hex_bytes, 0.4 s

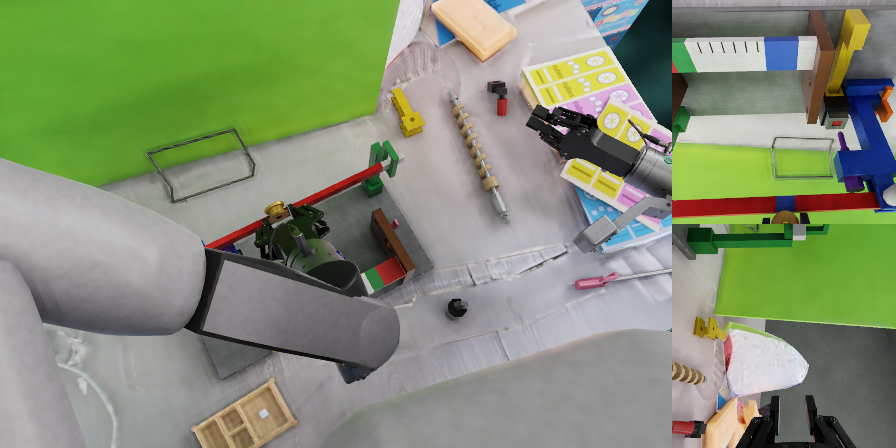R 288 760 429, -84 3 54, -3 -100 2, 23. L -70 729 265, -32 72 62, -89 0 -46, 28. Camera 928, 0 94 34, 100 0 0

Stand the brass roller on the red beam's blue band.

800800800800800800AF181C7FD8257FF8027FFFFF
